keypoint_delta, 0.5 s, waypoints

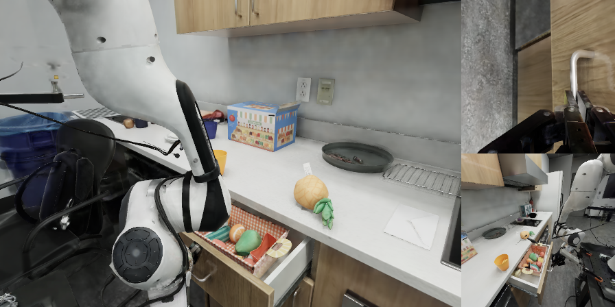R -116 510 489, 4 77 64, 59 -54 61, 8. Camera 599, -1 36 93, 100 1 0

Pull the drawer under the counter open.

R479497480497501499488510491
